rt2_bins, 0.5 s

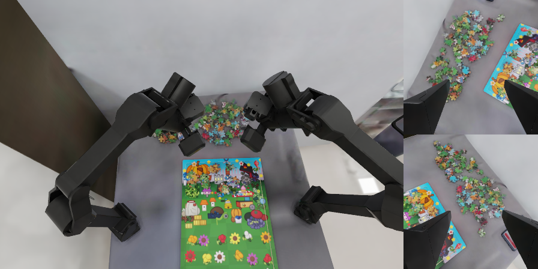R 242 -114 259, 47 39 -79, 79 -58 19, 66. L 243 70 251, 34 -32 -88, -88 -43 -19, 69. Camera -97 47 847, 46 -2 -89, -8 -100 -2

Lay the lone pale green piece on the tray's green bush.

0 151 80 43 60 179 161 124 182 142 66 190 188 72 90
